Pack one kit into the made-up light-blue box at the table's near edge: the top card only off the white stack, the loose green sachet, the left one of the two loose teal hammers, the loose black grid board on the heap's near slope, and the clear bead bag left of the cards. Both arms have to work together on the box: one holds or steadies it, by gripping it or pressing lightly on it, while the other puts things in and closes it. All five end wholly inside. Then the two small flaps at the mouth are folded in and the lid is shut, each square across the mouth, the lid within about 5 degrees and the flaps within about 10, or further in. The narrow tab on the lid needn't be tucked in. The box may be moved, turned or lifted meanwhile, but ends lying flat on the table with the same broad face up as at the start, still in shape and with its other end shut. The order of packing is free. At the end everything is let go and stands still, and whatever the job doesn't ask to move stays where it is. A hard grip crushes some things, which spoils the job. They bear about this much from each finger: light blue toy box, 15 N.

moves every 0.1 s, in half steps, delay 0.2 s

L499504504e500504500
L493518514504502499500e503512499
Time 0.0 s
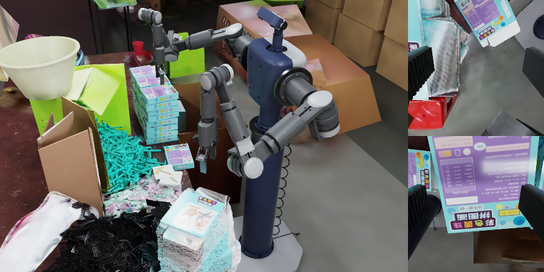C534 R440747732498600501467499594075e454727776 L500733539501600501540499591074e535717520

L489538530511506500500e507526498
L488556545516508497500e513540498
L488574557520510497500e518550496
L490586569525510496500e525560496
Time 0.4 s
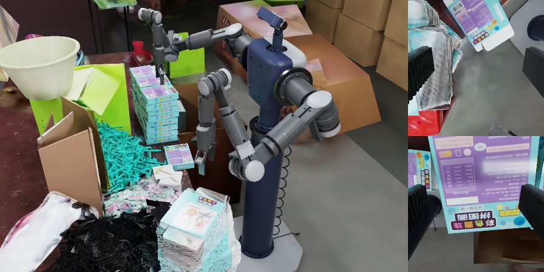C534 R440747732498600501467499594075e454727776 L499739543502600507543493590074e537721519

L494598583528510493500e531568496
L500608594532512493500e537574498
L510612603535510491500e545580499
L519612613538506490500e553582500
